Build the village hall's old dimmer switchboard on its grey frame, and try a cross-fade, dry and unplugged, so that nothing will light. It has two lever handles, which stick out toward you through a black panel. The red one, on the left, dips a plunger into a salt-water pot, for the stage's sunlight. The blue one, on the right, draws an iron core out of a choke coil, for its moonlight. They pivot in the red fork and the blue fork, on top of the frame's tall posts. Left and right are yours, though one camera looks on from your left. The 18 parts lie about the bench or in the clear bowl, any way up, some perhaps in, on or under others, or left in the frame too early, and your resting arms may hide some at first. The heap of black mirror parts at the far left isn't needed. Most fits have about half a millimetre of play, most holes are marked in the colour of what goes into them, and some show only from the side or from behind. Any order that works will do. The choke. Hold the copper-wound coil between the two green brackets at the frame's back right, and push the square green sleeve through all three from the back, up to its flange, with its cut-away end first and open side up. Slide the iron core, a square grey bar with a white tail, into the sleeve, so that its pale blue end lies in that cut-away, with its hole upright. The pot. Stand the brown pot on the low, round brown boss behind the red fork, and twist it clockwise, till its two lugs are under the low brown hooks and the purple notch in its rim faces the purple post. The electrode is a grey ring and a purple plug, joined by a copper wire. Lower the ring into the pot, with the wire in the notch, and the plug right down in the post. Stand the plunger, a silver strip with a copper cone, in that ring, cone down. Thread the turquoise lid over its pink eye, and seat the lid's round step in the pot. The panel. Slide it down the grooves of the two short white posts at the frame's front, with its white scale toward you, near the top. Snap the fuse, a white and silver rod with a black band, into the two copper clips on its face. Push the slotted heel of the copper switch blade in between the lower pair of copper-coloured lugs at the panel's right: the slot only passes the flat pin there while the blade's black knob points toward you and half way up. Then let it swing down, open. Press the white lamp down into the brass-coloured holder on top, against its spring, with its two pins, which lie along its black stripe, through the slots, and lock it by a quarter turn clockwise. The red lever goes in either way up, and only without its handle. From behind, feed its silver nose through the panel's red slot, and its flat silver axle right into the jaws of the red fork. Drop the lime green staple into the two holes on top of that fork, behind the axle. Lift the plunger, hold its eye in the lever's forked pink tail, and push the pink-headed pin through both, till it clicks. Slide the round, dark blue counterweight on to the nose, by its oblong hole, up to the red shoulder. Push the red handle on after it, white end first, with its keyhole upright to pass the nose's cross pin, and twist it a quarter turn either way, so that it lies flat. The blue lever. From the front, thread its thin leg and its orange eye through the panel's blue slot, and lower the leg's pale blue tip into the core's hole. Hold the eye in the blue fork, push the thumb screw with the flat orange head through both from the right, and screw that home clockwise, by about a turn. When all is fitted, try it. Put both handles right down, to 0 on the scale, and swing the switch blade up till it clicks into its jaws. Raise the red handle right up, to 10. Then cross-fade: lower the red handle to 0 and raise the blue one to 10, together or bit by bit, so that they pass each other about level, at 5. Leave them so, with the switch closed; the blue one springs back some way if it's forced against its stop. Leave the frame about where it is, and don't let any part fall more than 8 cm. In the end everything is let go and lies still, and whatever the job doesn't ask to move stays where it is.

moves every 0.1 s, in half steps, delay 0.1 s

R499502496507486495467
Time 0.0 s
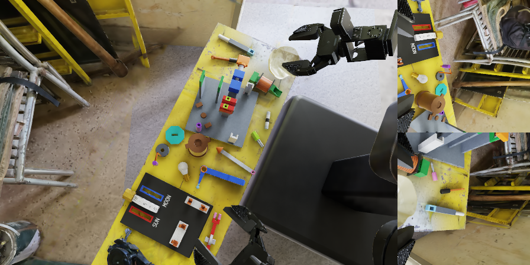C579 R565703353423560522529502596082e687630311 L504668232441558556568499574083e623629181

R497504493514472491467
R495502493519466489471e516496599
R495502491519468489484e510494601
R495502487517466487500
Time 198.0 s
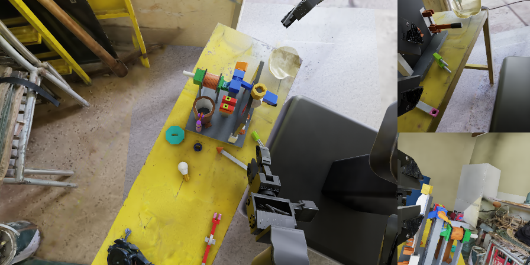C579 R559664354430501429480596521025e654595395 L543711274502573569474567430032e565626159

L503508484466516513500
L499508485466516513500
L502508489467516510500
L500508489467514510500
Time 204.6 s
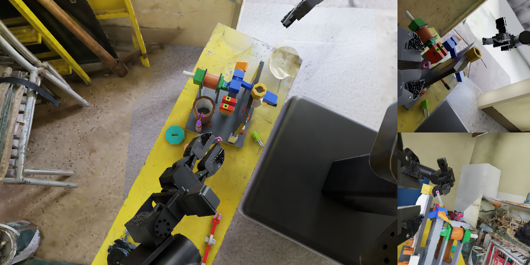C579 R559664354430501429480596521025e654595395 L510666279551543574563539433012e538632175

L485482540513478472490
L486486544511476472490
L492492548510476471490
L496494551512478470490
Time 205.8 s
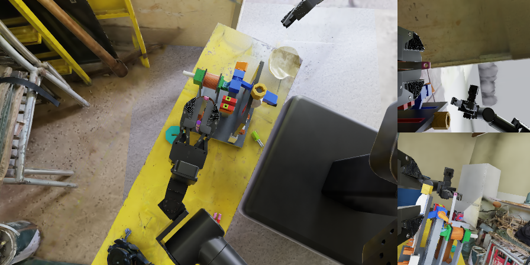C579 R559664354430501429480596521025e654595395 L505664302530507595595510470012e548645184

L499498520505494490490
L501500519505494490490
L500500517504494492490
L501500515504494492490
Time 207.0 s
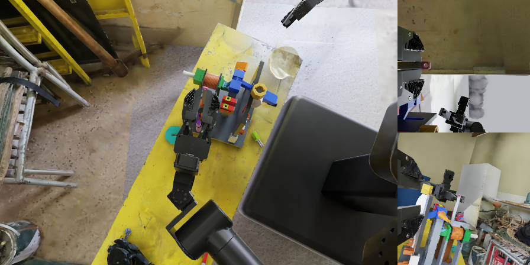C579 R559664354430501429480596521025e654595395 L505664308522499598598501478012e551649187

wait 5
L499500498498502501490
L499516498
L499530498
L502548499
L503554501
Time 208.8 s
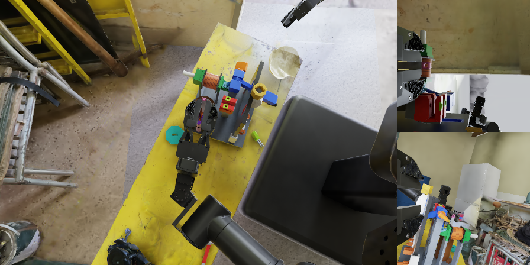C579 R559664354430501429480596521025e654595395 L505686308522500598598500478012e552655198

L501510502
L501510502e507508512
L501510502
L497510499
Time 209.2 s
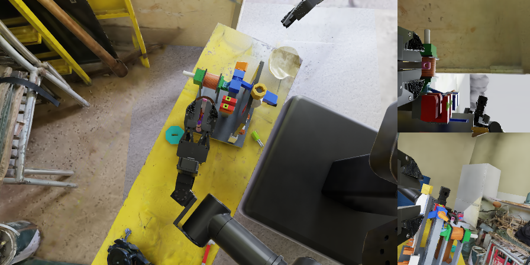C579 R559664354430501429480596521025e654595395 L505688308523500597597500477012e553656200

L499512498
L499510498
hold
hold
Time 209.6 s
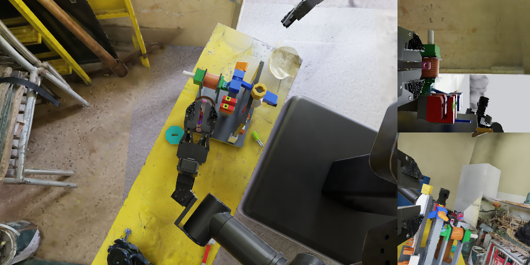C579 R559664354430501429480596521025e654595395 L505690308522500597597500478012e553656202

hold
hold
L500500500500500500514
L500500500500500500512
L500500500500500500511
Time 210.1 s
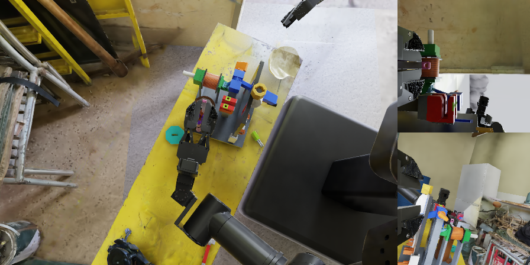C579 R559664354430501429480596521025e654595395 L505690308522500597597500478016e553656202

L500500500500500500505
hold
hold
hold
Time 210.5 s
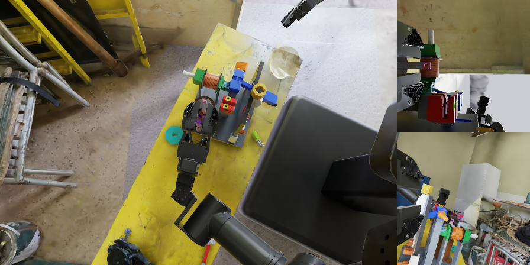C579 R559664354430501429480596521025e654595395 L505690308522500597597500478023e553656201

hold
L490504474497500503500
L482508447493502505500
L473520444480508510540
L470528460471512515540
L468526478468514518540
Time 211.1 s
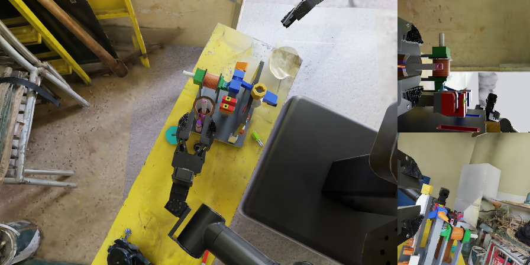C579 R559664354430501429480596521025e654595395 L501693300526510596597503474040e550654198

L474528486468514518534
L475528490468516518522
L475528490468516518513
L473528491468516518506
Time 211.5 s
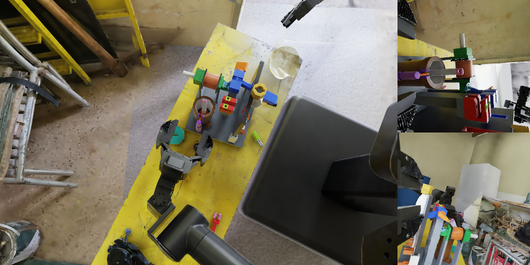C579 R559664354430501429480596521025e654595395 L496700297532534588593507463079e541649196

L473528491468514518500
L473528491468514518500
L472526489468516516500
L472526489468516516500
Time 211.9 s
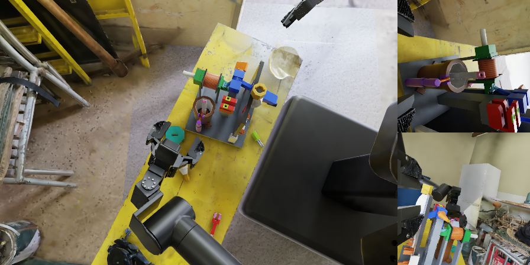C579 R559664354430501429480596521025e654595395 L491706295535557574587509452083e534645198

L471528490470514518500e473490529
L474530493470514518500e476492533
L476530494470514516500
L484514497482508509500
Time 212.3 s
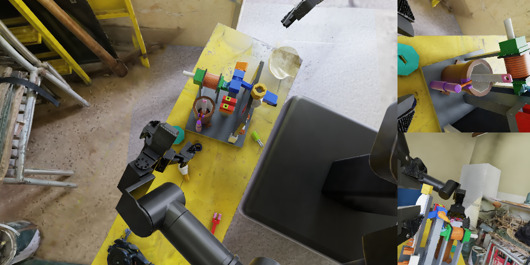C579 R559664354430501429480596521025e654595395 L486712292534576556581507441083e528643204

L486512497484508508500
L484520491481508511500
L484518497481510511500
L493510498488506507500
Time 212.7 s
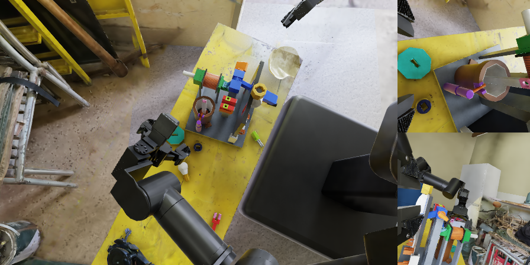C579 R559664354430501429480596521025e654595395 L482716291531585543577504436083e525641208

L493508498491504504500
L494510496489504504500
L492510496489504506500
L493508498491504505500
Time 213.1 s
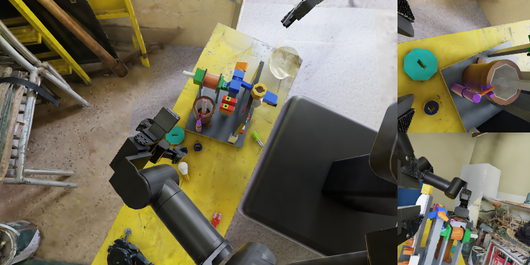C579 R559664354430501429480596521025e654595395 L481718291529589535575502433083e523640211

L493508498491504505500
L495508498491504504500
L495508498493504503500
L497504497
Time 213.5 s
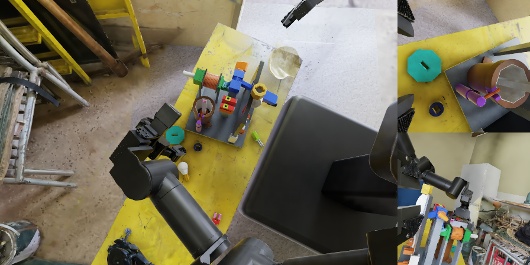C579 R559664354430501429480596521025e654595395 L479719290527592529573500431083e522639213

hold
hold
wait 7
L503516503
L507528508
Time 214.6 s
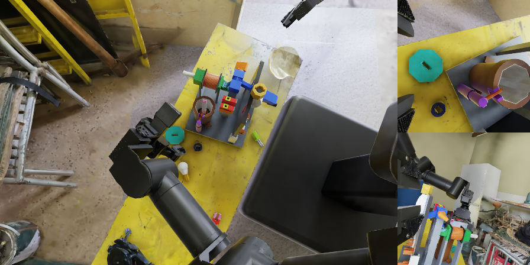C579 R559664354430501429480596521025e654595395 L479720290527592528572500431083e521639214

L512530510
L510522509
L507518506
L507516506
